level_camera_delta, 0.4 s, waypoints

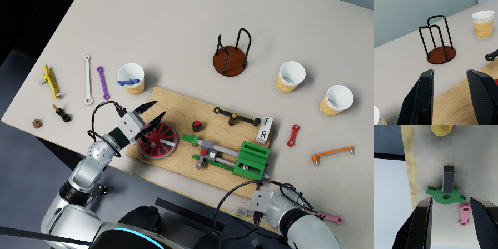R 262 890 69, 32 94 -10, 30 0 95, 31. L -70 786 313, 74 9 66, 63 25 -74, 29. Camera 944, 0 94 33, 100 0 0

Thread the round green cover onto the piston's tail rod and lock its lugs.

R513541495501499500494 L500500500500500500501
